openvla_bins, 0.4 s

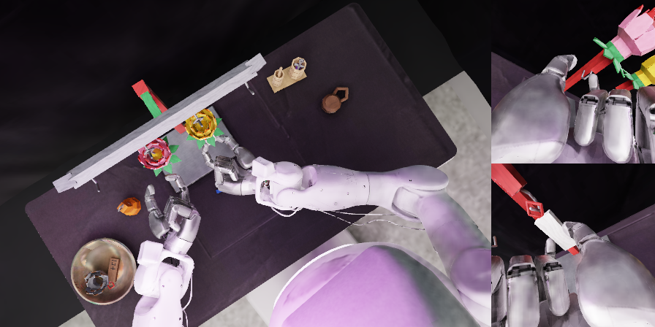R -84 -55 884, -56 -82 -13, 83 -55 -12, 23, tips -49 -78 194, -47 -111 196, -27 -77 97, -7 -80 91, 11 -88 81. L -197 47 801, -48 -86 -14, 87 -49 5, 33, tips -50 74 194, -48 115 194, -27 77 97, -6 80 92, 12 87 83. Camera 1045, 0 -8 -100

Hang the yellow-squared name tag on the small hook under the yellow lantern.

125 125 131 128 128 128 13 128 128 128 128 128 128 128 128 128 128 128 128 128 128 128 128 128 128 128 128 128 95 128 128 128 128 128 128 128 128 128 128 128 128 128 128 128
